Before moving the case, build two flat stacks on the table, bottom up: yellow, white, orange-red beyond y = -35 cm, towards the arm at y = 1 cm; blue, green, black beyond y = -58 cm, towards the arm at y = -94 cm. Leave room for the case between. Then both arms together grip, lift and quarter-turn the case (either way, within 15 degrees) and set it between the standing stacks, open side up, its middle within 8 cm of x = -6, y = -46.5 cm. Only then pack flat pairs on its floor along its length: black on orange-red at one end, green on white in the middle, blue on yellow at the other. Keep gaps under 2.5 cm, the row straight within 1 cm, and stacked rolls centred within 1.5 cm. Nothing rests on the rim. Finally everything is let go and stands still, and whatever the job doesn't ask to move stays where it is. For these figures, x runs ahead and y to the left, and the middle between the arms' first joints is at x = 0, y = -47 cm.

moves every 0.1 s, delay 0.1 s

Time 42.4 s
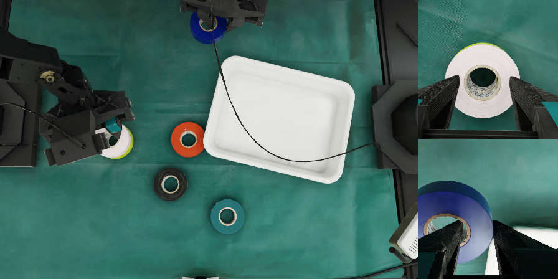C580 R510648330499600500598501481024 L453655274512593466404502471043

R507484473 L512497502503503500500
R511488469 L514498502504504500500
R514487463 L516498502505505500500
R508489471 L512498502503503499500
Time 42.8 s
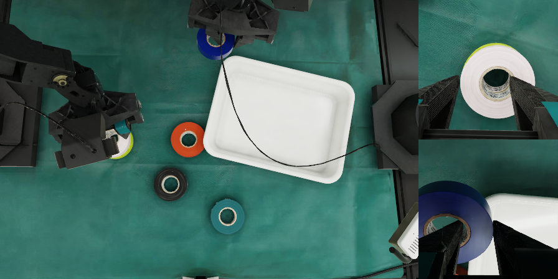C580 R514646320499600500598501481024 L457655275510595469403502477043

R509492470 L513497502503503499500
R512494468500500501490 L516497503504504500500
R515494463 L519497502505506500500
R510495471 L514498502504504500500
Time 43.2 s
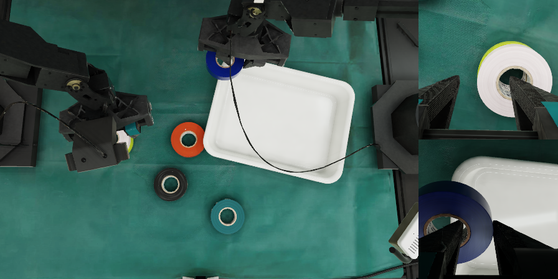C580 R518645309499600500598501481024 L461655275507596473402503482043

R509495471 L515497502504504500500
R512496469 L517498503505505500500
R515497462500500501490 L520498503506506500500
R510496470 L516497502504505499500
